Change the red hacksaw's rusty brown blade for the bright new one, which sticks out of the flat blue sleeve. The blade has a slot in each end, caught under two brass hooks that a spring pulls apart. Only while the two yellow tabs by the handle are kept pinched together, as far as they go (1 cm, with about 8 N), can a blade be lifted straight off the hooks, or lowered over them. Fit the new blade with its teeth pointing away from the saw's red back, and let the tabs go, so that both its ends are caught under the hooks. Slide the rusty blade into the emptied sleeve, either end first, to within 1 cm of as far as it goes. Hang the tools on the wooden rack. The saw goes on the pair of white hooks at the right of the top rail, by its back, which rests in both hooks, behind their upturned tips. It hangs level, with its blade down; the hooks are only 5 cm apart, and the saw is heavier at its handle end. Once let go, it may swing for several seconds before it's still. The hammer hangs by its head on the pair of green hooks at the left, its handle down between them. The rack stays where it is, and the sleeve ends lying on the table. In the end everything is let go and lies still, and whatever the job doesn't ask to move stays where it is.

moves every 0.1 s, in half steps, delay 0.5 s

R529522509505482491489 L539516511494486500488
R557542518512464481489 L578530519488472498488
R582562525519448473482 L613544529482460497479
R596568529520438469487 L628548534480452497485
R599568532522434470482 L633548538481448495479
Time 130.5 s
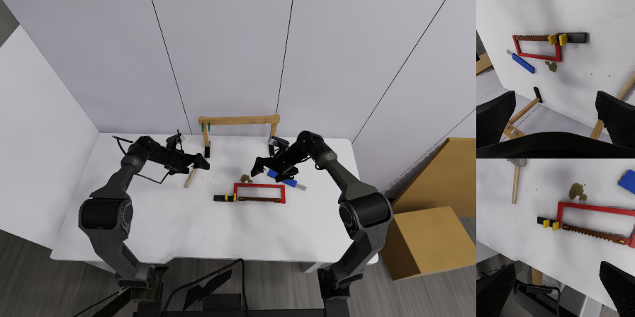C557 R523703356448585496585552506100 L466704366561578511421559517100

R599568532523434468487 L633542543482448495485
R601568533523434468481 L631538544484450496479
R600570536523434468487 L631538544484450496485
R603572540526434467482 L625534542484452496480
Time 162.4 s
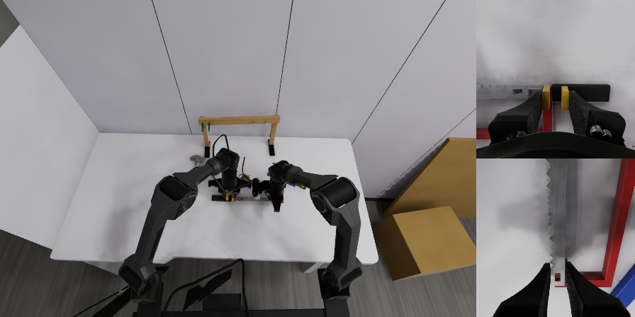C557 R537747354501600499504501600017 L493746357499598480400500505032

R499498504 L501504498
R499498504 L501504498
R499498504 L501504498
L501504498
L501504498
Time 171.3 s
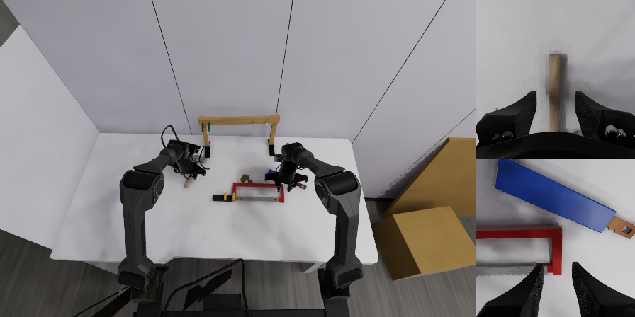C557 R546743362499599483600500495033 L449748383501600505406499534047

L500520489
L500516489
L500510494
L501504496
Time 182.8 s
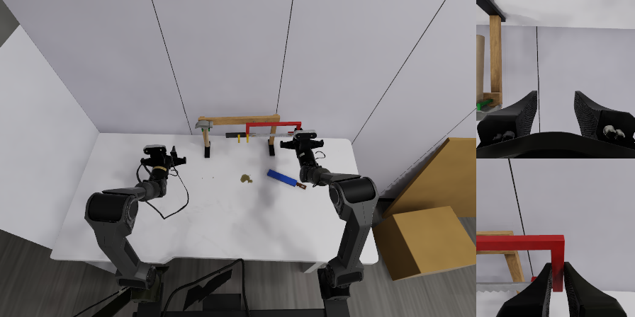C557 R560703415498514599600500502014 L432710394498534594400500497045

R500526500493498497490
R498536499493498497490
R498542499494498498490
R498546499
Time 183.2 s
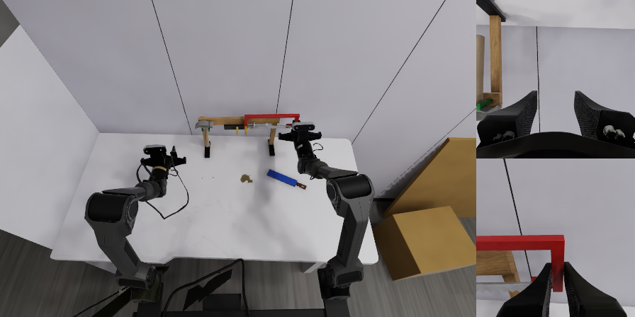C557 R559702420497515599600501503014 L432710394498534594400500497045

R498542499
R501532498
R501522496
R500516496
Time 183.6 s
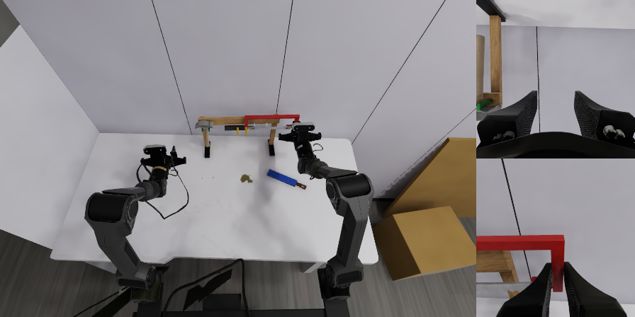C557 R559704420497516599600501503014 L432710394498534594400500497045

R501514496
R501516496
R501516496
R501514496
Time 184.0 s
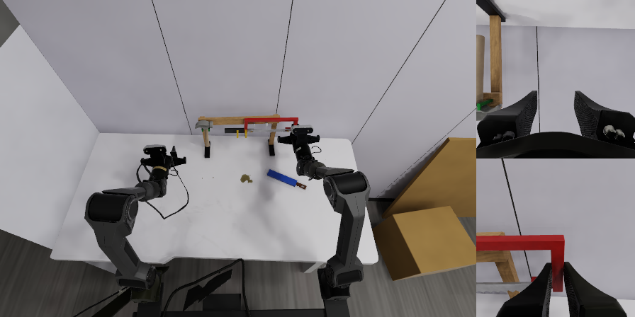C557 R559708421497516599600501503014 L432710394498534594400500497045

R501510498
R501504498
hold
hold
hold
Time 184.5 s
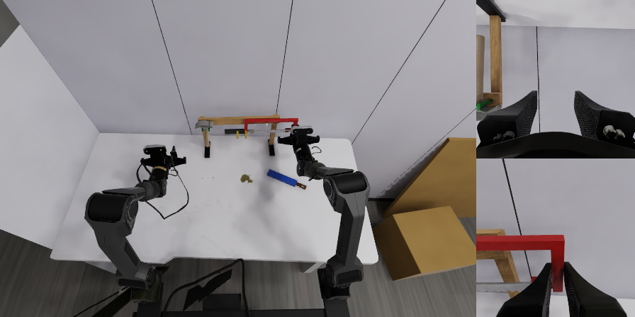C557 R559710420497517598600501503014 L432710394498534594400500497045

R500500500500500500527
R500500500500500500527
R500500500499500497520
R498504499
R498504499
R498504499
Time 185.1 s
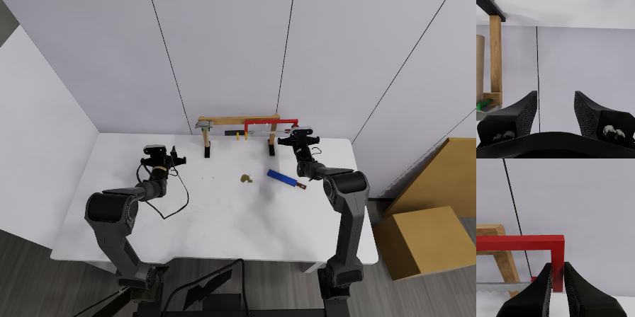C557 R559710420497517598600501503017 L432710394498534594400500497045

R498504499
R497504475
R495504451497500501500
R500506434
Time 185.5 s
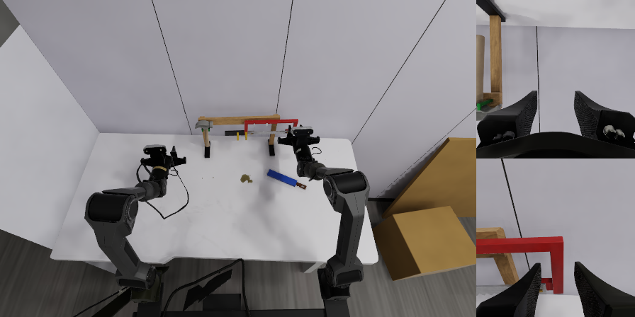C557 R559710420497516599600502503039 L432710394498534594400500497045

R498504428
R500500440
R499496452
R498494471
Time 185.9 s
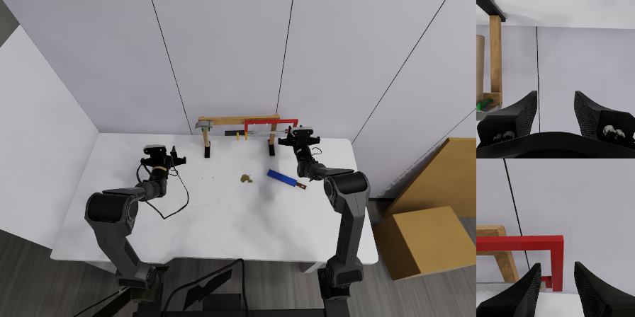C557 R560710417497518598600500503039 L432710394498534594400500497045

R497496486
R498496495
R497498497
R497498497
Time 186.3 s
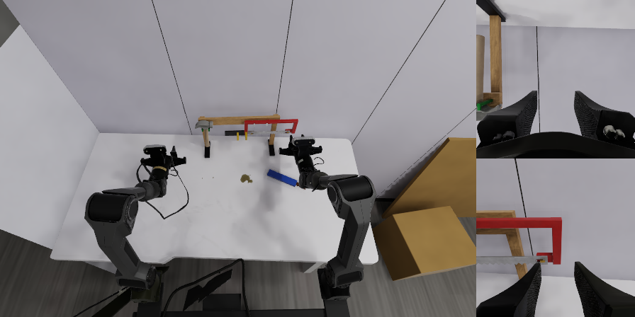C557 R560711408497519598600499504039 L432710394498534594400500497045

R499498497
hold
hold
hold
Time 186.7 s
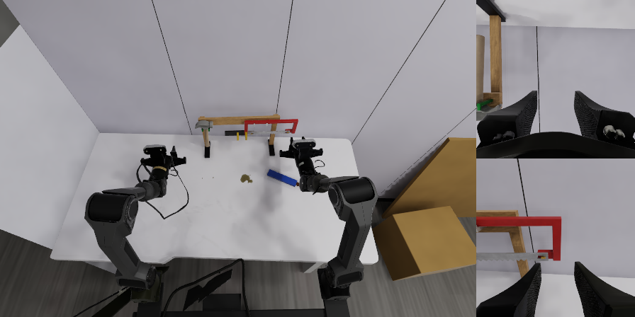C557 R560710406497519598600499503039 L432710394498534594400500497045

hold
hold
hold
hold
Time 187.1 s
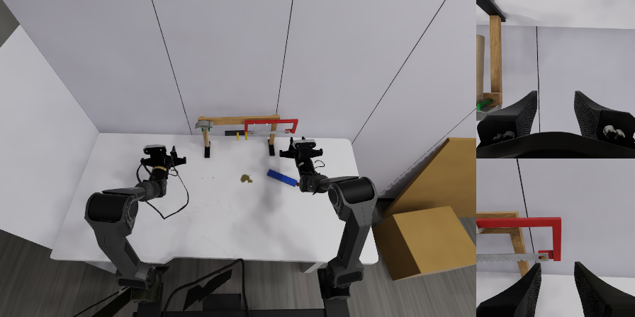C557 R560710405497518598600500503039 L432710394498534594400500497045

hold
hold
hold
hold
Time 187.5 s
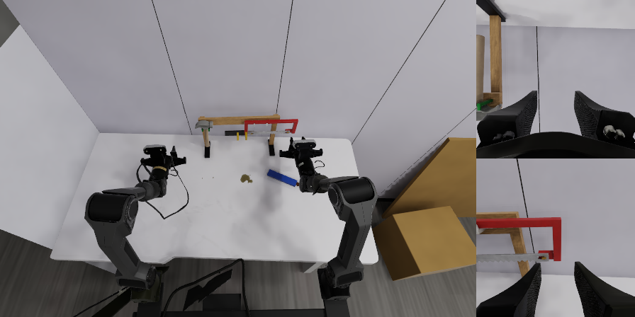C557 R560710405497518598600500503039 L432710394498534594400500497045

hold
hold
hold
